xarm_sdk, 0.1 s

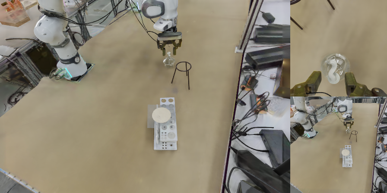R 587 239 93, 0 -1 -100, -93 -38 0, 45. Camera 884 -595 724, -35 56 -75, 90 41 -12
arm.set_servo_cartesian([586.7, 238.6, 93.1, 179.7, -0.3, -67.7])
arm.set_gripper_position(599)

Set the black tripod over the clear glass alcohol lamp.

arm.set_servo_cartesian([585.9, 236.0, 134.3, 179.5, -0.3, -67.6])
arm.set_gripper_position(593)
